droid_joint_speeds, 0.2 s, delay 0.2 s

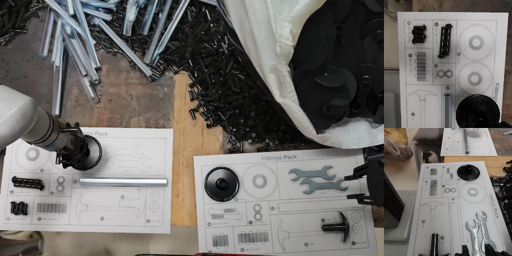R joints 18 75 -121 -56 -70 -73 65, 249 -275 88, -5 57 -82, 100 8 0, 30. L joints -30 -83 116 78 114 80 -295, 313 274 83, 0 -12 -99, 100 1 0, 19. Camera 134 45 1034, 24 0 -97, 2 -100 0

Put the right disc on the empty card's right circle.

[0.00, 0.00, 0.00, 0.00, 0.00, 0.00, 0.00, 0.50, -0.15, -0.23, 0.13, 0.24, 0.20, 0.10, -0.52, 1.00]
